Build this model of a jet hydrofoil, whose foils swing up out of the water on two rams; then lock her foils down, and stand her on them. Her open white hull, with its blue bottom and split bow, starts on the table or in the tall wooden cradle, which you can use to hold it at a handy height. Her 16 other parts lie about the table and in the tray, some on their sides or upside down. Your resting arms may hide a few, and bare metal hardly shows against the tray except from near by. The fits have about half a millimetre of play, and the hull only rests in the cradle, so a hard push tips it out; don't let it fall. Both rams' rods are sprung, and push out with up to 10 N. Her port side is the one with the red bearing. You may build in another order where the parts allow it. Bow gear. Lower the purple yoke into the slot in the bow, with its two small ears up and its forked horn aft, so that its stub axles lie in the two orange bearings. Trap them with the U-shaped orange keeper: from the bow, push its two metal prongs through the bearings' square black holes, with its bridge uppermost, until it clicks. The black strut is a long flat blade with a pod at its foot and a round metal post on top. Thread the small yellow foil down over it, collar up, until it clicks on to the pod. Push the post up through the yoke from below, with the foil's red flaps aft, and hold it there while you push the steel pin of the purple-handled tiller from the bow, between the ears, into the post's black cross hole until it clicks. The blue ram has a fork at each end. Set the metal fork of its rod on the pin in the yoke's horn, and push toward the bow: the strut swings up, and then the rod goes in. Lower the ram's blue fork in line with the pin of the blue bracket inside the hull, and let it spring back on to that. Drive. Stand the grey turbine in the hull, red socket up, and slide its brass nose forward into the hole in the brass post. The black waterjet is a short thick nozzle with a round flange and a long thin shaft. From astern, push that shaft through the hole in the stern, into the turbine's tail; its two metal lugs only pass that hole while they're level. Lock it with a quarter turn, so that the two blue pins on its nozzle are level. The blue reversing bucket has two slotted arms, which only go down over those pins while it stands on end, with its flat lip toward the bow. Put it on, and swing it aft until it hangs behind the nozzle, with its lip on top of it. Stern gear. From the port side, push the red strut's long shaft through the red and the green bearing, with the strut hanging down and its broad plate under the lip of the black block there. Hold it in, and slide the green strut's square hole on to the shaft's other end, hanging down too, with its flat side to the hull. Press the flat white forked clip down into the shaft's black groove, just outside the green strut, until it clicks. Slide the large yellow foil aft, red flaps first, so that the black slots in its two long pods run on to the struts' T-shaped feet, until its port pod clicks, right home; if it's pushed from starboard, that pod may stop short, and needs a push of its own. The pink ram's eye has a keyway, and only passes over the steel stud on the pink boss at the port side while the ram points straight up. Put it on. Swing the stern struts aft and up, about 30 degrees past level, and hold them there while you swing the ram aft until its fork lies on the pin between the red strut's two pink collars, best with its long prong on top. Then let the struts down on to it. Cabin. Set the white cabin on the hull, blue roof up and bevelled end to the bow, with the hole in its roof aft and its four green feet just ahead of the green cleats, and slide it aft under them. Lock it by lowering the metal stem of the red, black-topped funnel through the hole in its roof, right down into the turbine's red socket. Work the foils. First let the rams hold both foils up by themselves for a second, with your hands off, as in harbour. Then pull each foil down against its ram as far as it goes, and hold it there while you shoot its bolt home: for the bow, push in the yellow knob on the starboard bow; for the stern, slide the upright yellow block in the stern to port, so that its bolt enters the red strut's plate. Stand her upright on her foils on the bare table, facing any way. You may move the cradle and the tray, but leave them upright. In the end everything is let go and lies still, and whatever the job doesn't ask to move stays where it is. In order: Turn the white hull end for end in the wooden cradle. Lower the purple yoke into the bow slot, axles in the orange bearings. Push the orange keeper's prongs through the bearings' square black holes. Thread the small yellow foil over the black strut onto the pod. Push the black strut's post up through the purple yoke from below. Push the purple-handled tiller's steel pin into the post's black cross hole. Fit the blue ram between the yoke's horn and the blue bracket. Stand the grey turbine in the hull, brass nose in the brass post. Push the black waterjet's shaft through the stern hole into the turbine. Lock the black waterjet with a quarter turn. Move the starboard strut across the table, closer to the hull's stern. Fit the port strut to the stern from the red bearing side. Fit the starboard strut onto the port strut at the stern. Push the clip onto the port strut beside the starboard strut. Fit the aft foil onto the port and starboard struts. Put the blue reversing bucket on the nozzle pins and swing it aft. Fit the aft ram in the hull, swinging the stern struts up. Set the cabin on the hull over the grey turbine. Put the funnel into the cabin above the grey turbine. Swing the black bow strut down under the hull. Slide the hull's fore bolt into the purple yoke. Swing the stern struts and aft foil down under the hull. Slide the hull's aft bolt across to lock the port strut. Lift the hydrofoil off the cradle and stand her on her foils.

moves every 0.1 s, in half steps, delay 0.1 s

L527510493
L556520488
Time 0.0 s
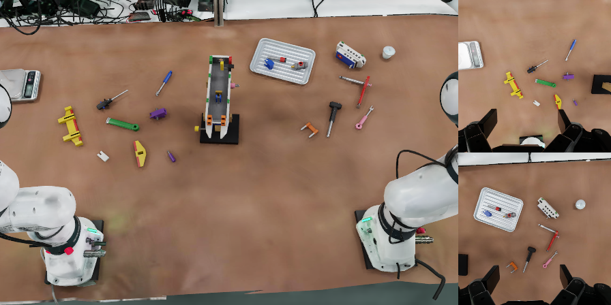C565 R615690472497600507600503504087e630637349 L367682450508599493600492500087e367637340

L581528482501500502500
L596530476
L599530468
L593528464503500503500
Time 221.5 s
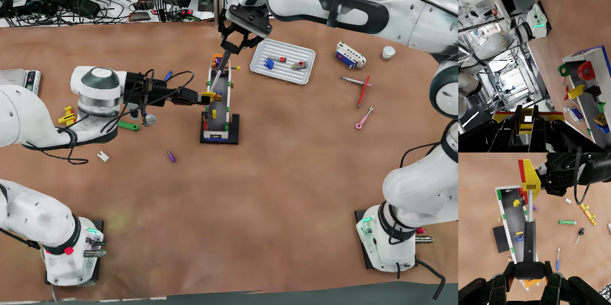C565 R499701431460591489411464526048e621644363 L485713394596527499475589538020e372633304

L504500505
L503498503
hold
hold
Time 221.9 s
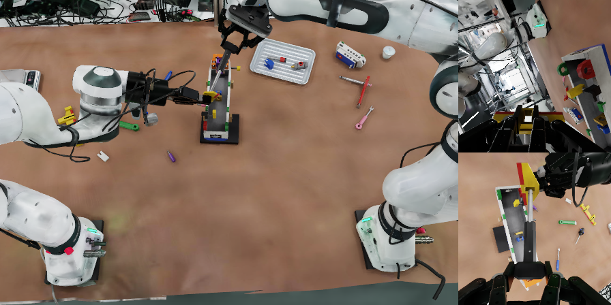C565 R499701431460591489411464526048e621644363 L486713394596527499475589538020e372633306

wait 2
L500496500
L500494500
L499494503
L499494503
L498496501
hold
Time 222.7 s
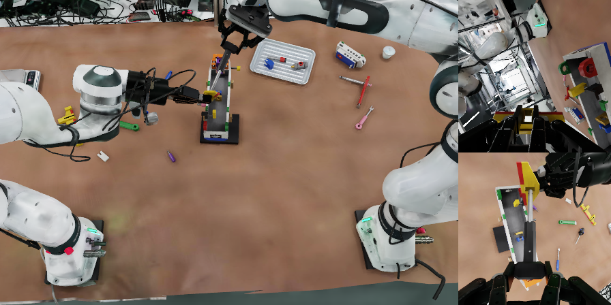C565 R499701431460591489411464526048e621644363 L486712394596527499475589538020e372633306

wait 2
L498498501
L499498503
L500498504
L500498506
L502498506
L503498507
L503498507
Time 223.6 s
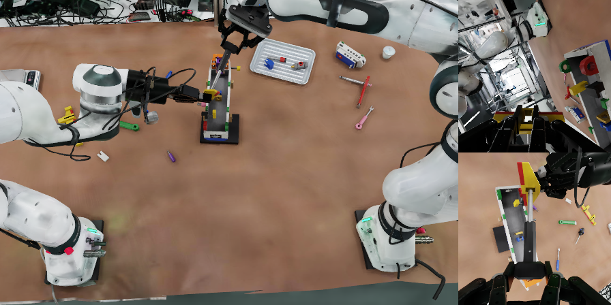C565 R499701431460591489410464526048e621644363 L486712395596527499476589539020e372633306

L503498507
L503498507
L503498507
L503496507
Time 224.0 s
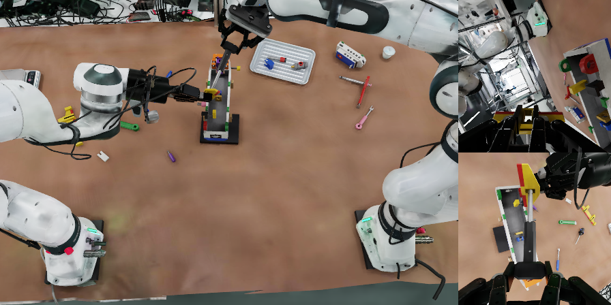C565 R499701431460591489410464526048e621644363 L487712396596527499476589539020e373633307

L504496509
L503496507
L502496506
L502496504
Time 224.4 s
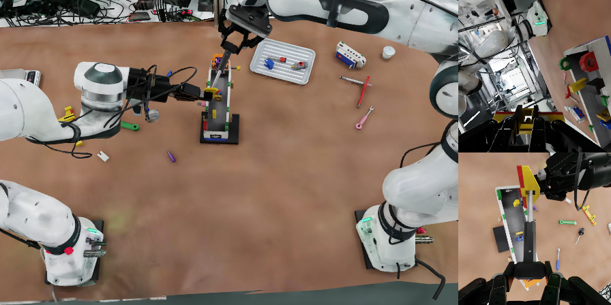C565 R499701431460591489410464526048e621644363 L487712397596527499476589539020e373633308

hold
hold
hold
L505494511
L508492520
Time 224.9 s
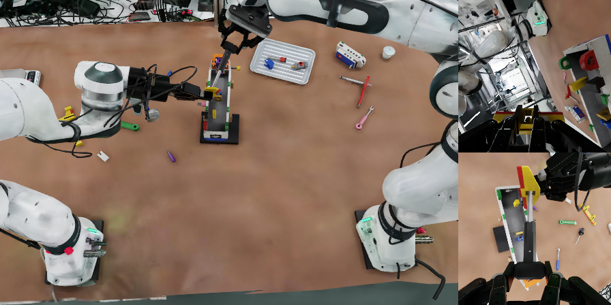C565 R499701431460591489410464526048e621644363 L487711397596527499476589539020e373633308

L512490530
L516488534
L517490536
L517490536
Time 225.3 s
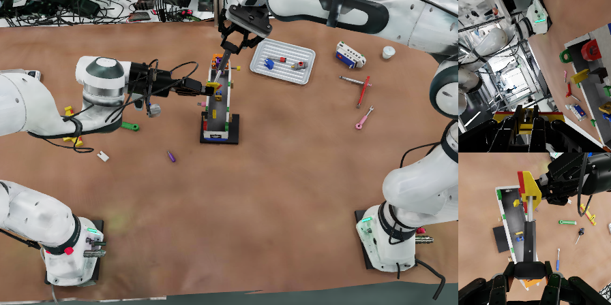C565 R499701431460591489410464526048e621644363 L488710400596527499476589540020e374633311

L516492534
L515494531
L512496525
L509498518
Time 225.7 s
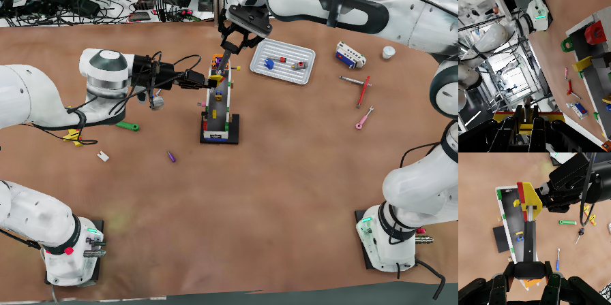C565 R499701431460591489410464526048e621644363 L490708405597526499477589539020e375633315

L508500514
L508498514
L507498517
L508498519
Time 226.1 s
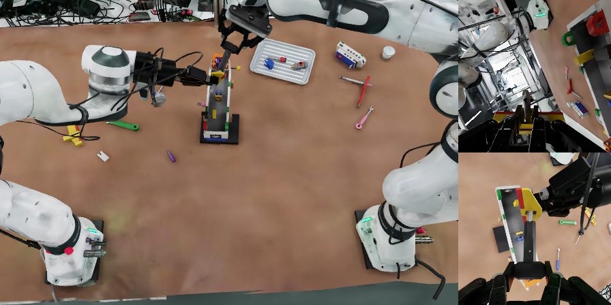C565 R499701431460591489410464526048e621644363 L491707407597526498477589539020e376633317

L506498515
L506500509
L504502505
L503502501
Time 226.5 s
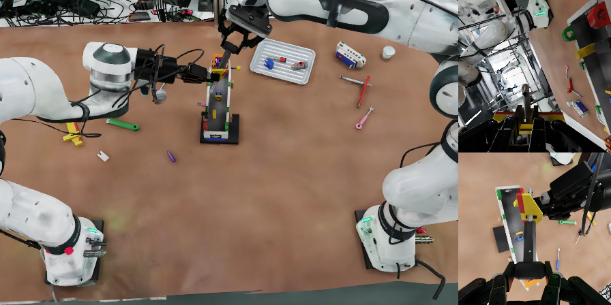C565 R499701431460591489410464526048e621644363 L492707409597526498477589539020e376633319

hold
hold
hold
hold
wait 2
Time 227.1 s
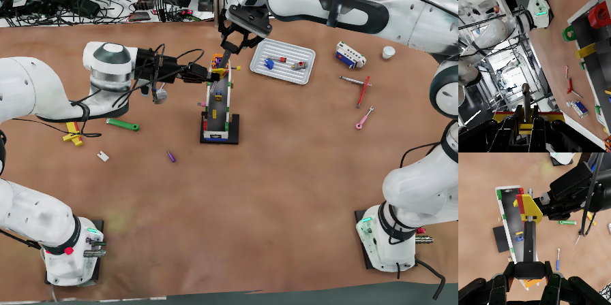C565 R499701431460591489410464526048e621644363 L492707409597526498477589539020e377633319

hold
L501504497
L501504497
L501502497
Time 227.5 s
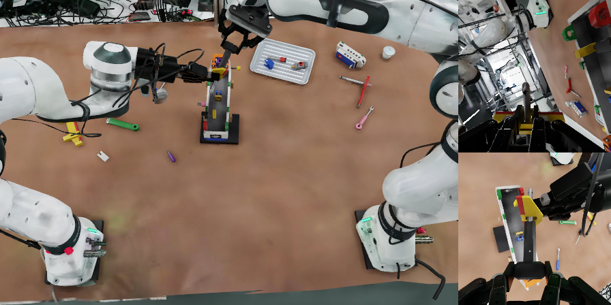C565 R499701431460591489410464526048e621644363 L492707410596527499476589538020e377633319

L501502497
L501502497
L501502497
L501502497
L501502497
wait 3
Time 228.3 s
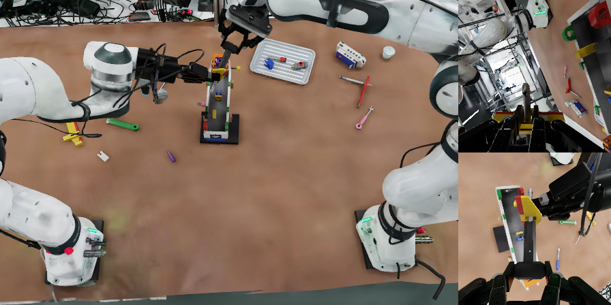C565 R499701431460591489410464526048e621644363 L492707410596527499475589538020e377633319

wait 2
L501500502499498498490
hold
L502500504
L502498506
L503498507497496499490
L503498507
L503498507
L503498507
L503498507
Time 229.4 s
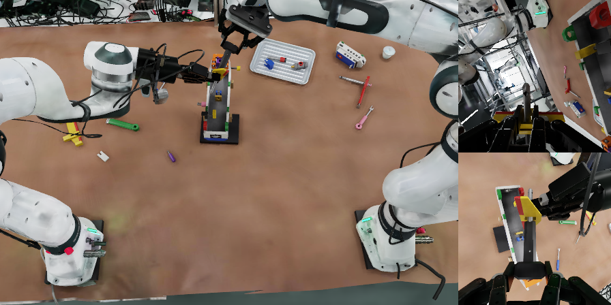C565 R499701431460591489410464526048e621644363 L492707410596527499475589537020e377633319

L503498507
L502498506
L502498506
L502498504
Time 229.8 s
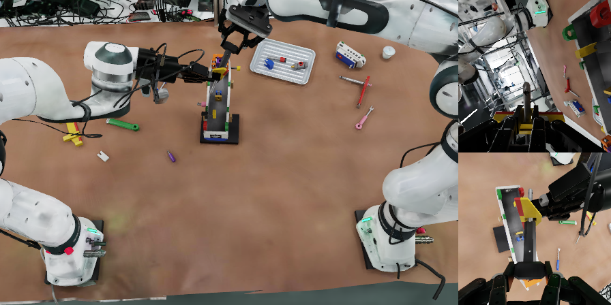C565 R499701431460591489410464526048e621644363 L492707410596527500475589537020e377633319

L502498504
L502498504
L502498504
L503498503
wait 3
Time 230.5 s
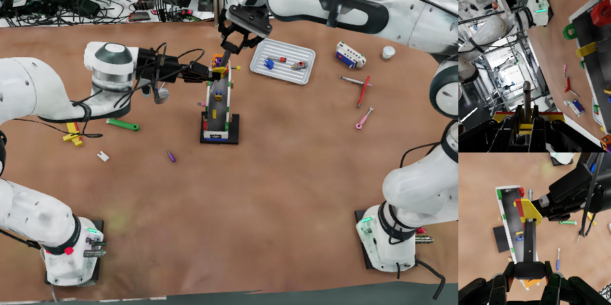C565 R499701431460591489410464526048e621644363 L493707411596527500475590536020e377633319

L505498502
L503498503
L503500501
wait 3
L503498501
L503498503
L504498505
L504498505
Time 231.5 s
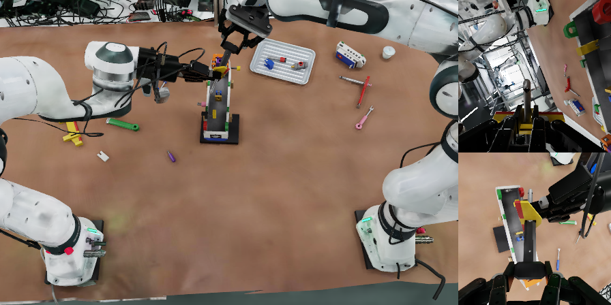C565 R499701431460591489410464526048e621644363 L493707411596527501475590536020e377633319

L504498505
L502498506
L502496506
L502496506
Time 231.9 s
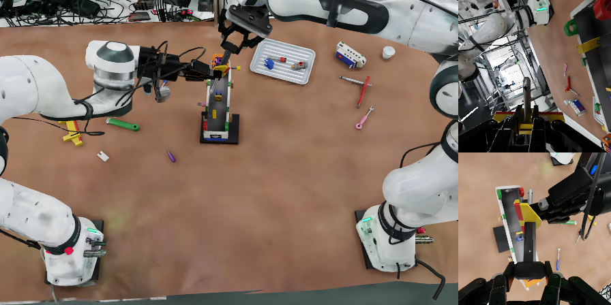C565 R499701431460591489410464526048e621644363 L493707412596526501475590536020e377633320

L503496507
L503496507
L502498506
hold
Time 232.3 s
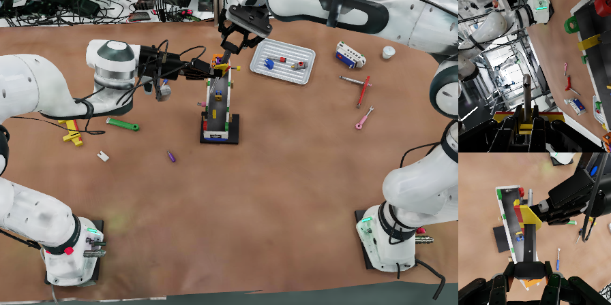C565 R499701431460591489410464526048e621644363 L494706413596526501475590536020e377633321

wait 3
L502498504
L503496507
L505496511
L503496514
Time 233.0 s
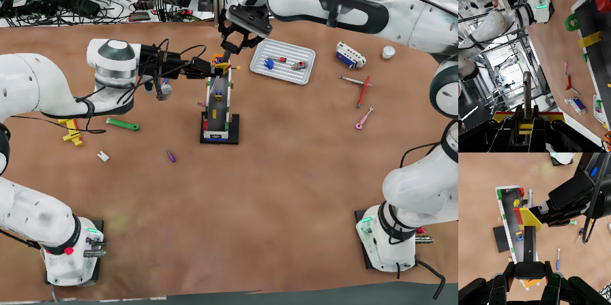C565 R499701431460591489410464526048e621644363 L494706414597526501475590536020e378633321

L505494517
L506494521
L507492523
L508492525
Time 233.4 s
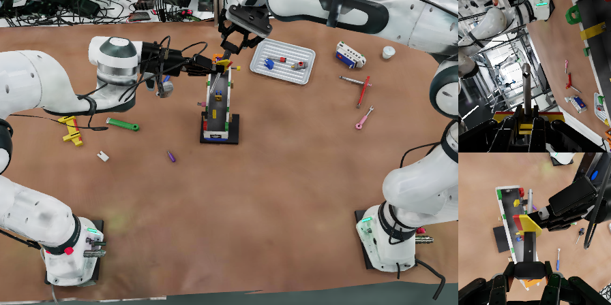C565 R499701431460591489410464526048e621644363 L495705416597526502476590537020e378634323

L508492525
L508492525
L508492525
L508492525
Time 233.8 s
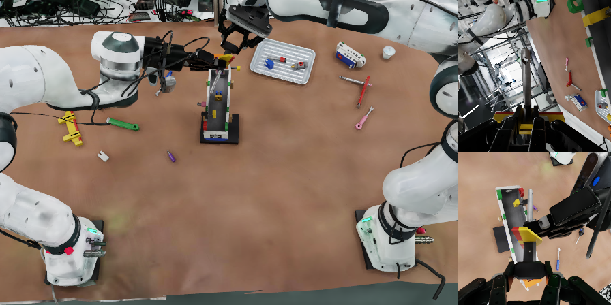C565 R499701431460591489410464526048e621644363 L497704420597525502476590537020e379634326

L508492525
L506492526
L503494518
L502494516
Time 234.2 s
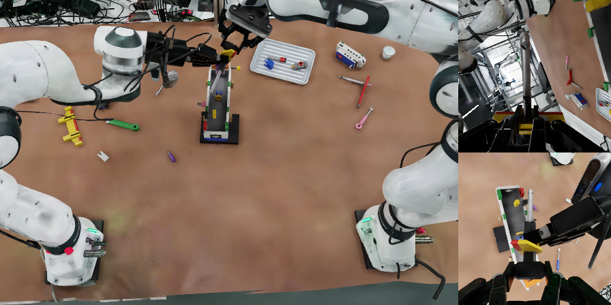C565 R500701431460591489410464526048e621644363 L498703423597526502476590537020e380635329

L502494514
L502494514
L502494516
L503494518
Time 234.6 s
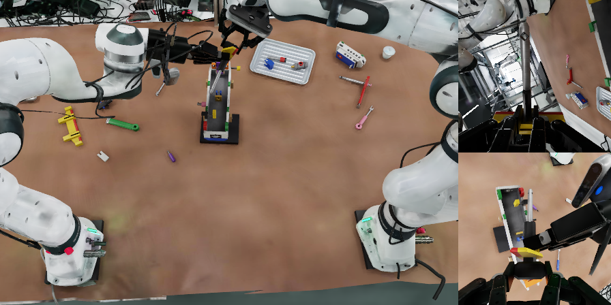C565 R500701431460591489410464526048e621644363 L499703425597526501476590537020e381635331

L503494518
L502496514
L499496509
R497500497 L499496507
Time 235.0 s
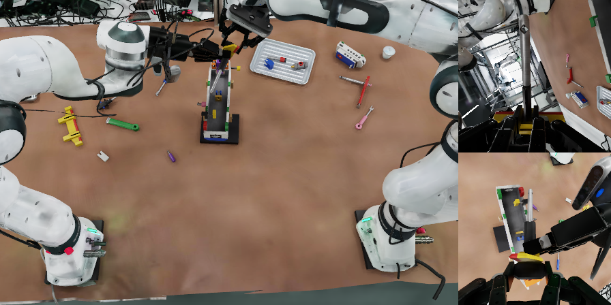C565 R500701432460591489411464527048e621644363 L500702427597526501476590537020e381636332

R497500497 L499496507
R497500497 L499496507
R497500497 L499496507
R497500497 L499496507
R497500497 L499496507
R497500497 L499496507
R497500497 L499496507
